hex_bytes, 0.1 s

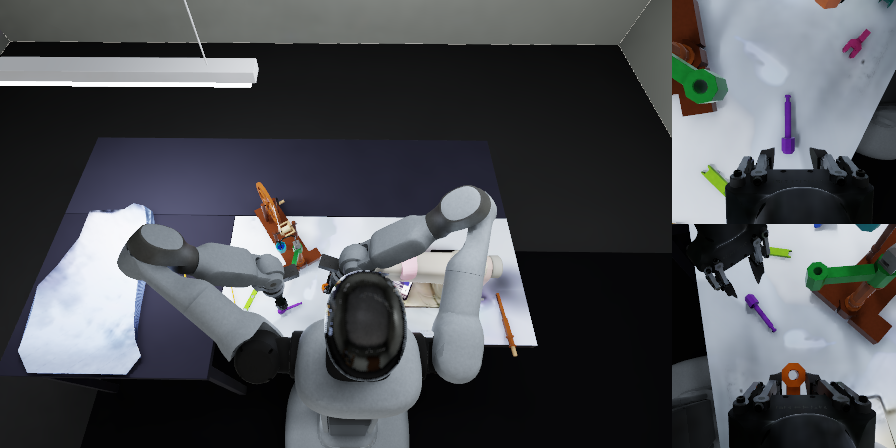R -41 1273 467, -31 95 8, 24 0 97, 27. L -200 1329 432, 3 100 0, 40 -1 -91, 43. Camera 1427, 0 87 50, 100 0 0

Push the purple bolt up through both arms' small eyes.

800800800800800800FFF7E68058558047037FB911
